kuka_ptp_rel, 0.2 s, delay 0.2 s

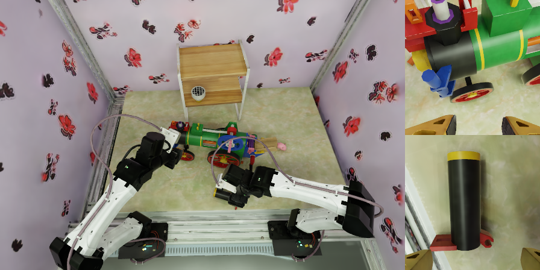R joints 64 75 54 -52 5 -9, 131 -72 104, 18 20 -96, 94 -31 11, 62. L joints -31 55 55 -41 -1 0, 261 162 235, 66 -35 -66, -47 -88 -1, 34. Camera -129 44 961, 53 1 -85, -1 -100 -2

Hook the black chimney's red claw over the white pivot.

R: PTP_REL {A1 -0.24, A2 0.09, A3 0.09, A4 -0.01, A5 -0.22, A6 -0.06}
R: GRIP(60.8)
L: PTP_REL {A1 0.09, A2 -0.05, A3 0.06, A4 -0.14, A5 0.03, A6 0.02}
L: GRIP(34.0)
